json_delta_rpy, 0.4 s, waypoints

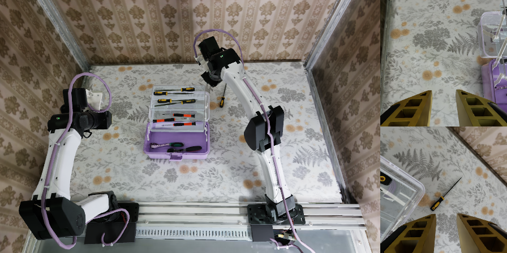R 498 -94 195, 50 -2 -86, 54 -78 33, 24. L 300 328 209, 57 0 -82, -2 -100 -1, 25. Camera -150 -38 954, 48 5 -87, 2 -100 -5

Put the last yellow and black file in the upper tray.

{"right": {"position": {"x": 12.7, "y": -36.1, "z": 3.3}, "rotation": {"roll": 8.2, "pitch": 2.1, "yaw": -14.8}, "grip": 0.24}, "left": {"position": {"x": 0.1, "y": -0.2, "z": -0.2}, "grip": 0.28}}
